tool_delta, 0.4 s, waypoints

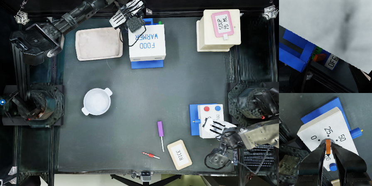R 276 732 -83, -1 100 0, -92 -1 40, 8. L -44 812 362, 31 94 -18, -82 16 -55, 58. Camera 871, -2 100 7, 100 2 0

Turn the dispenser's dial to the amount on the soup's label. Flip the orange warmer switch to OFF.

R499497501500499429495 L494512488501500500499
